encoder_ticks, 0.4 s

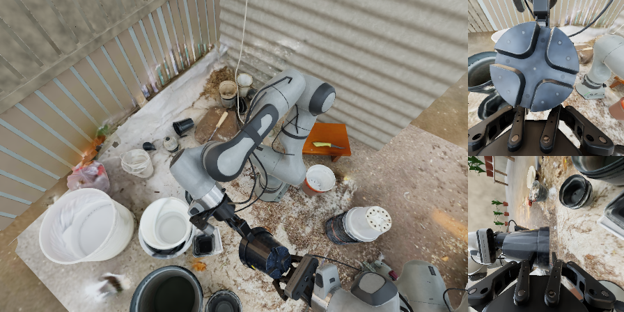R joints 16 -42 -23 -142 36 94 -14, 315 -208 449, -8 77 -63, 9 -62 -78, 44. L joints -48 -32 -1 -149 -46 148 65, 299 -77 391, 10 -69 -71, -99 -13 -1, 47. Camera 416 -161 1224, -31 -34 -89, -74 67 0
2234,1571,1790,433,2461,3119,1888,44,1499,1685,2037,354,1528,3735,2792,47

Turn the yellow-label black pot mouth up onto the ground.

2216,1546,1762,418,2531,3132,1922,44,1355,1756,2222,414,1265,3716,3141,46
